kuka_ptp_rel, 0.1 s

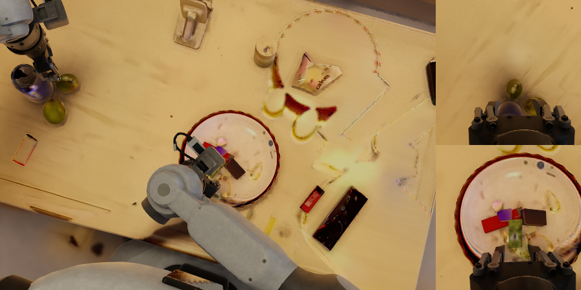R joints -45 87 -44 74 92 9 74, 297 61 36, 26 -12 -96, -44 -90 0, 41. L joints -31 -40 127 -76 -73 21 19, 402 447 142, 0 0 -100, -78 -63 0, 59. Camera 158 -9 1266, 17 6 -98, 32 -95 0

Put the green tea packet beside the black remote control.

R: PTP_REL {A1 0.16, A2 0.02, A3 -0.28, A4 -0.24, A5 0.26, A6 0.17, A7 -0.19}
R: GRIP(41.4)
L: GRIP(60.4)
